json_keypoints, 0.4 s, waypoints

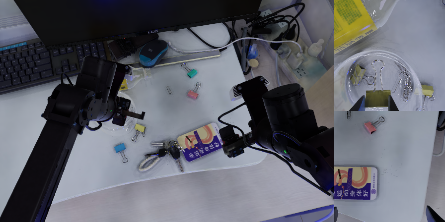R 364 -221 133, 54 13 -83, 23 -97 0, 87. L 483 50 68, 33 -18 -93, -47 -88 1, 24. Camera 167 -16 764, 38 -7 -92, -20 -98 -1
{"right": {"points": [299.0, -236.4, 233.0, 351.7, -168.4, 133.7, 376.4, -272.8, 133.2]}, "left": {"points": [443.5, 72.4, 179.3, 472.9, 31.0, 68.4, 493.6, 69.7, 68.1]}}

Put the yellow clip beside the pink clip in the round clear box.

{"right": {"points": [298.9, -236.5, 233.0, 351.4, -168.2, 133.6, 376.6, -273.0, 133.3]}, "left": {"points": [451.3, 70.3, 169.8, 471.8, 25.9, 56.3, 499.4, 77.9, 56.2]}}
